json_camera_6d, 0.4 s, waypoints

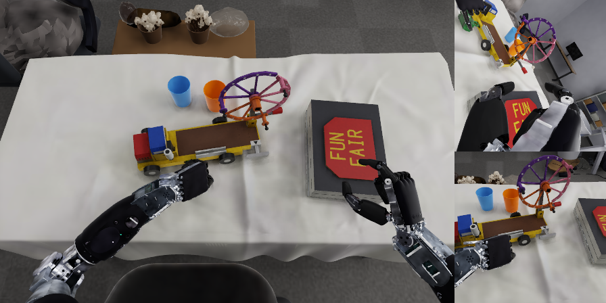R 255 45 608, -61 -60 51, 37 -79 -48, 47, tips 28 6 146, 17 75 142, 2 26 75, -14 30 76, -32 34 79. L -94 67 788, -8 -13 99, 99 -12 6, 69, tips -16 2 143, -7 93 137, 6 33 70, 22 35 69, 39 39 69. Camera 772, 0 -42 -91
{"right": {"position": [0.255, 0.045, 0.608], "rotation": [-0.695, 0.106, -0.712, 0.374, -0.791, -0.483], "gripper": 0.047, "thumb": [0.028, 0.006, 0.146], "index": [0.017, 0.075, 0.142], "middle": [0.002, 0.026, 0.075], "ring": [-0.014, 0.030, 0.076], "little": [-0.032, 0.034, 0.079]}, "left": {"position": [-0.094, 0.067, 0.788], "rotation": [-0.106, -0.984, -0.140, 0.991, -0.116, 0.063], "gripper": 0.069, "thumb": [-0.016, 0.002, 0.143], "index": [-0.007, 0.093, 0.137], "middle": [0.006, 0.033, 0.070], "ring": [0.022, 0.035, 0.069], "little": [0.039, 0.039, 0.069]}}

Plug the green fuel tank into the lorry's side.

{"right": {"position": [0.255, 0.045, 0.608], "rotation": [-0.694, 0.106, -0.712, 0.375, -0.791, -0.483], "gripper": 0.050, "thumb": [0.028, 0.006, 0.146], "index": [0.017, 0.074, 0.142], "middle": [0.002, 0.026, 0.075], "ring": [-0.014, 0.030, 0.076], "little": [-0.032, 0.034, 0.079]}, "left": {"position": [-0.094, 0.061, 0.790], "rotation": [-0.109, -0.984, -0.144, 0.991, -0.118, 0.059], "gripper": 0.023, "thumb": [-0.016, 0.002, 0.143], "index": [-0.007, 0.093, 0.137], "middle": [0.006, 0.033, 0.070], "ring": [0.022, 0.035, 0.069], "little": [0.039, 0.039, 0.069]}}
